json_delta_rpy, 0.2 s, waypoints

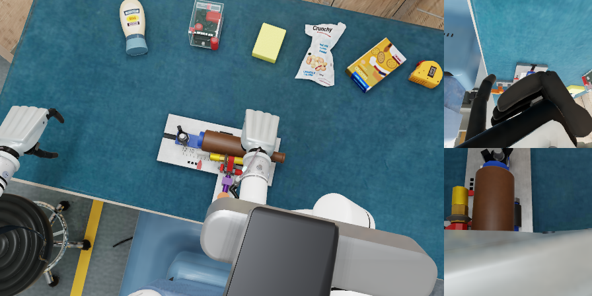R 441 -7 90, 3 50 -86, 100 -3 2, 0, tips -28 96 126, -33 109 128, -30 80 72, -46 83 67, -64 89 60. L 322 417 190, 6 -57 -82, 99 11 0, 71, tips 36 59 138, 39 144 136, 32 81 71, 49 85 65, 65 90 57. Camera 194 1 1125, 19 4 -98, 20 -98 0

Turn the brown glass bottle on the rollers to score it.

{"right": {"position": {"x": -12.9, "y": 3.1, "z": -0.1}, "rotation": {"roll": 0.0, "pitch": 0.9, "yaw": 0.1}, "thumb": {"thumb_x": -0.1, "thumb_y": -0.6, "thumb_z": 0.4}, "index": {"index_x": 0.2, "index_y": -0.7, "index_z": -0.4}}, "left": {"position": {"x": -0.3, "y": 0.0, "z": -0.2}, "rotation": {"roll": 0.1, "pitch": 0.0, "yaw": 0.0}, "grip": 0.79, "thumb": {"thumb_x": 0.0, "thumb_y": 0.3, "thumb_z": 0.0}, "index": {"index_x": 0.0, "index_y": -0.3, "index_z": 0.0}, "ring": {"ring_x": 0.0, "ring_y": 0.0, "ring_z": -0.1}}}
